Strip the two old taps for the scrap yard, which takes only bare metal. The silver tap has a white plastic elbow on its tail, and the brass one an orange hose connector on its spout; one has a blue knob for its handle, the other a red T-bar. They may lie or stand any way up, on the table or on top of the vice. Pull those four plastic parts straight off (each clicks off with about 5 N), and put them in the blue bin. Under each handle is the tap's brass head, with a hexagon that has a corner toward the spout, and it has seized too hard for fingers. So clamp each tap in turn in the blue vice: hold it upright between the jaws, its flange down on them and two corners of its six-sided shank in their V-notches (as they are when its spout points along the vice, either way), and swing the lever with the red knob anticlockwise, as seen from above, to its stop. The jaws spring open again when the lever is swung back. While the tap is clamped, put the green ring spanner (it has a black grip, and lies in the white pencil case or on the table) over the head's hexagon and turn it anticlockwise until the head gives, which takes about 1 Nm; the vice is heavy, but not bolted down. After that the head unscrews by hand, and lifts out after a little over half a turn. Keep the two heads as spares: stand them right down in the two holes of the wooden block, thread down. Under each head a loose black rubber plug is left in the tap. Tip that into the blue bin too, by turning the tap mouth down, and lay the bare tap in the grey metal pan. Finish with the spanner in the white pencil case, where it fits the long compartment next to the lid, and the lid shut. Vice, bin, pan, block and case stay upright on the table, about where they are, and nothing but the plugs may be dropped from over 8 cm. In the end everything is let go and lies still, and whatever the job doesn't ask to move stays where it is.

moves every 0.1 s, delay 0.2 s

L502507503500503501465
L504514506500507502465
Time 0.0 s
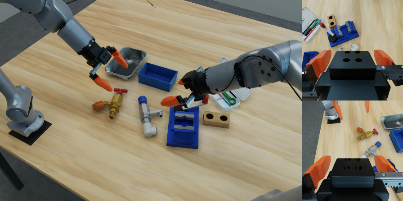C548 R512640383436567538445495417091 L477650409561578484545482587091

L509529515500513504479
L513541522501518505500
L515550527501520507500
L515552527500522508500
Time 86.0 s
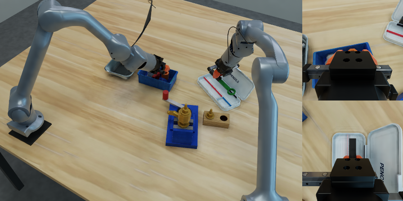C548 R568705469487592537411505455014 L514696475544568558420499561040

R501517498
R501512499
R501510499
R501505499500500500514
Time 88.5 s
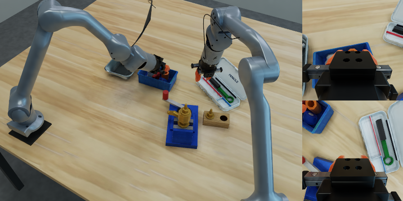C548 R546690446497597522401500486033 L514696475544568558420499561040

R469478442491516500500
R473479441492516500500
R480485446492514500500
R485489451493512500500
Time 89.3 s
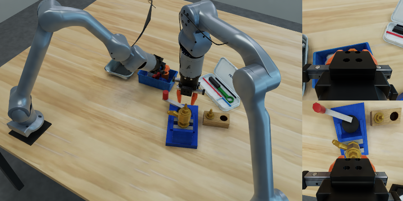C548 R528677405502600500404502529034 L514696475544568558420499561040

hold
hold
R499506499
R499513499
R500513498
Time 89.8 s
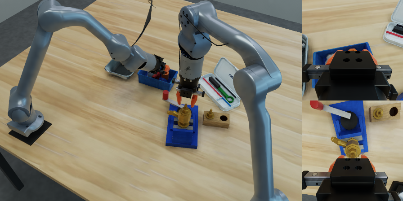C548 R528677404502600499405502530034 L514696475544568558420499561040

R500511498
R500506499500500500466
R500501499500500500466
R500500500500500500479
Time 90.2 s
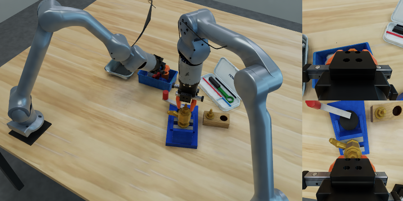C548 R528682404502600499405502530027 L514696475544568558420499561040

R500500500500500500479
R499500500500500500479
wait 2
R500500500500495500490
R500500500500489500490
R500499500500477500490
R500499500500467500490
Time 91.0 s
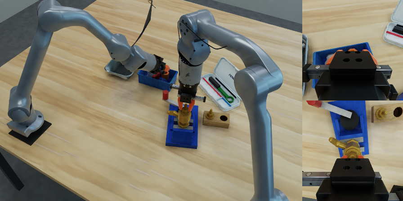C548 R528682404502600499403502524021 L514696475544568558420499561040

R500499500500463500480
R500499500500460500480
R500499500500458501479
R499499501500458501478
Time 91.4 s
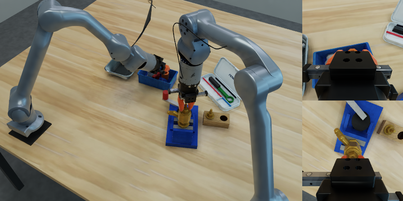C548 R528682403502600500404502473022 L514696475544568558420499561040

R499499501500459500478
R499498500500459500490
R499498500500459500479
R499499500501459501481
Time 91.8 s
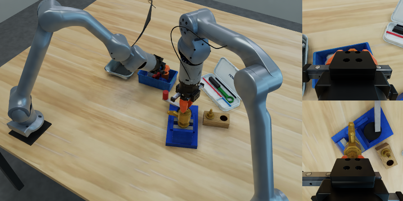C548 R528682403501600500441501420021 L514696475544568558420499561040

R499499501501459501479
R499498500500459500479
R499498500500459500479
R499499500500459500490
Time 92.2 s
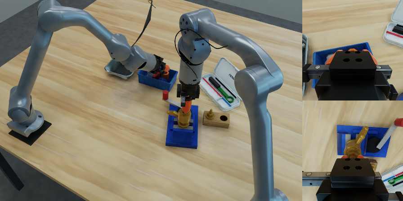C548 R528681403500600501501501400022 L514696475544568558420499561040

R499499500500460501490
R499499500500461501490
R499499500500468500490
R499499500500475500490
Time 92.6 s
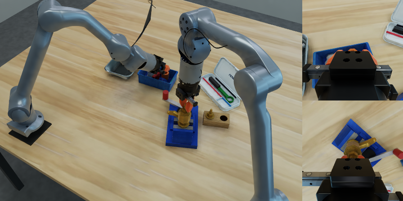C548 R529681403499600500561501420022 L514696475544568558420499561040

R499499499500483500490
R499499499500491500490
R499499499500495500490
hold
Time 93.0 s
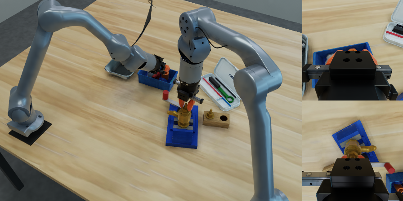C548 R529681403499600500583501444022 L514696475544568558420499561040

hold
hold
R499497500
R499495500
R499491500
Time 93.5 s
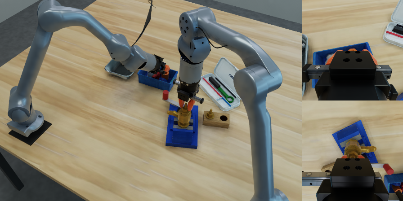C548 R529681403499600500584501446022 L514696475544568558420499561040

R499487500
R500500500500500500490
R500500500500500500484
R501500499499500500491
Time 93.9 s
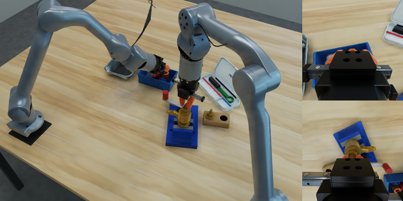C548 R528678403499600499585501447013 L514696475544568558420499561040

R500500500500500500491
R500500500500500500491
hold
R501500500500500500517
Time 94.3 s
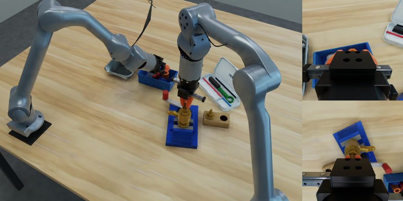C548 R528678403499600499585501447010 L514696475544568558420499561040

R501500500500500500517
R501500500500500500512
hold
hold
hold
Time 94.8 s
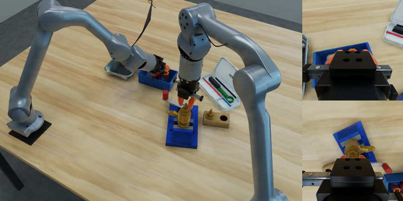C548 R528678403499600499585501447025 L514696475544568558420499561040

hold
R500491501
R500481501500501500500
R507493515501513502500
R515509528501524505500
R521515531501527505500
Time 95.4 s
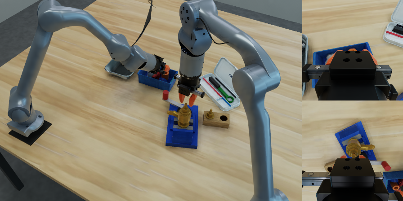C548 R529674404498600499582501443025 L514696475544568558420499561040

R522516531501527505500
R521517530500527505500
R522517530500527505500
R521517530501527505500
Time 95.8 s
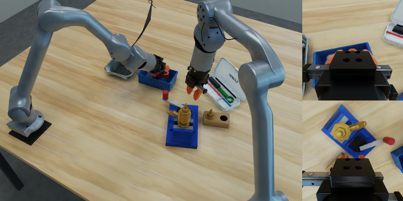C548 R536680417490599504554508416025 L514696475544568558420499561040

R521517530501527505500
R521518529501527505500
R521518530500527505500
R521517529500526505500
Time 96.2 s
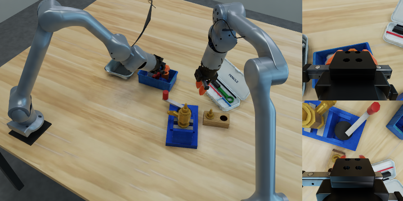C548 R544686430485598511515513402025 L514696475544568558420499561040

R521517531501527505500
R520517530501527505500
R520517530501526505500
R520517530501526505500
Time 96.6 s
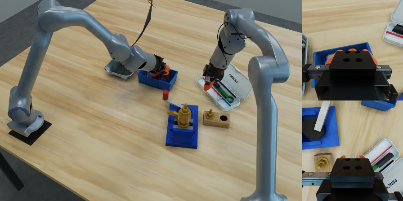C548 R552693443484597518473513405025 L514696475544568558420499561040

R521517531501527505500
R521517531501527505500
R521517530501526505500
R519516528501524504500
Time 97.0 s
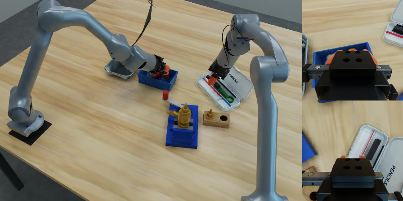C548 R560700456485595526436511424025 L514696475544568558420499561040

R518515526501522504500
R512511518500515503500
R509508511500509501500
R504504506500505500500
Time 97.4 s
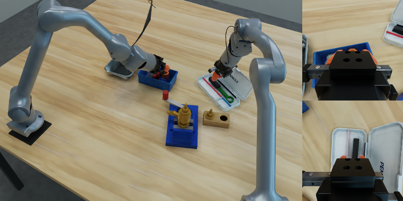C548 R567706467489594532414507450025 L514696475544568558420499561040

R502501502
hold
hold
hold
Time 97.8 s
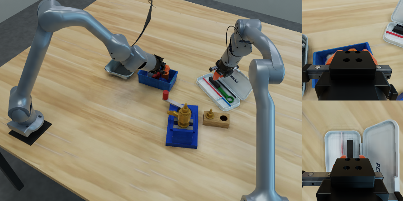C548 R569707469490594533411506455025 L514696475544568558420499561040

hold
R498507499500500502500
R496513498499500504500
R497517497498500504500
R499519498
R500516498
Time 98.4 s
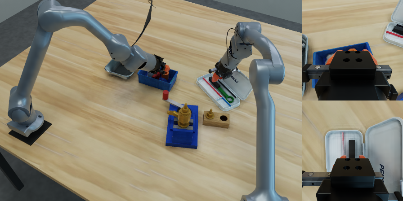C548 R568710469487594532411503455025 L514696475544568558420499561040

R499511498
R499506499499500501475
R499506497498500501475
R500501500500500500487
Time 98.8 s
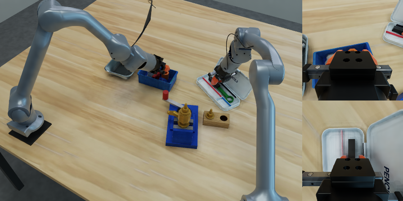C548 R568715469486594532411502455019 L514696475544568558420499561040

R500501499500500500487
R500501499500500500487
hold
hold
